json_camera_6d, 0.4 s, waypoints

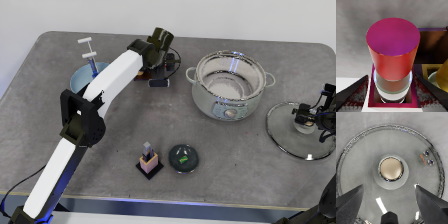R 450 30 746, 20 8 98, 92 33 -22, 63. L -40 -177 893, 2 -6 100, -100 1 2, 53. Camera 726, 1 -58 -81
{"right": {"position": [0.450, 0.030, 0.746], "rotation": [0.336, -0.942, 0.009, 0.920, 0.326, -0.219], "gripper": 0.063}, "left": {"position": [-0.040, -0.177, 0.893], "rotation": [0.013, 0.998, 0.063, -1.000, 0.012, 0.020], "gripper": 0.053}}

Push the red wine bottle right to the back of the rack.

{"right": {"position": [0.451, 0.030, 0.746], "rotation": [0.336, -0.942, 0.010, 0.920, 0.326, -0.219], "gripper": 0.064}, "left": {"position": [-0.040, -0.173, 0.895], "rotation": [0.014, 0.999, 0.050, -1.000, 0.013, 0.021], "gripper": 0.055}}
